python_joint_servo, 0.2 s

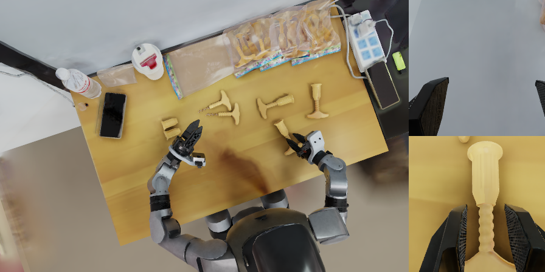R joints 18 -16 -28 -33 14 52 44, 203 -217 36, 73 33 -60, 23 -94 -24, 27. L joints -32 45 -27 22 72 -33 44, 336 71 152, 53 -82 23, 38 -1 -93, 68. Camera 271 85 978, 4 -2 -100, -33 -94 1
right.servo_j([0.312, -0.277, -0.483, -0.578, 0.250, 0.908, 0.770])
right.gripper.move(0.027)
left.servo_j([-0.557, 0.792, -0.470, 0.377, 1.252, -0.574, 0.762])
left.gripper.move(0.068)

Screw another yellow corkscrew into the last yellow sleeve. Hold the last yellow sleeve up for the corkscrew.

right.servo_j([0.235, -0.351, -0.650, -0.832, 0.384, 1.292, 0.769])
right.gripper.move(0.044)
